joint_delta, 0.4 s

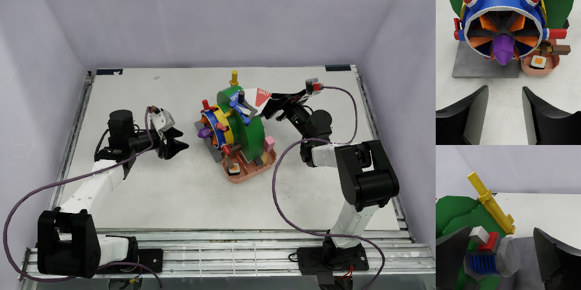R joints 9 104 44 72 -25 35, 456 -130 212, 80 57 20, 59 -65 -48, 80. L joints -6 73 45 0 55 24, 320 140 189, 42 -87 -27, -90 -44 0, 43. Camera -165 18 971, 51 2 -86, -1 -100 -2

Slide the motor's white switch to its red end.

R481477449522468506499 L500500500500500500501
